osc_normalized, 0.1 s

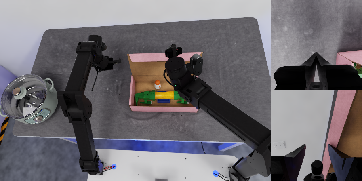R 437 -34 283, 93 15 -35, -34 -6 -94, 50. L 481 261 98, 18 -21 -96, -3 -98 21, 0. Camera -13 2 944, 40 14 -91, 4 -99 -13

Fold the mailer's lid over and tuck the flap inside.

[-0.037, -0.003, -0.015, -0.004, 0.027, 0.003, -0.15, -0.003, 0.000, -0.005, 0.000, 0.004, 0.000, 1.00]
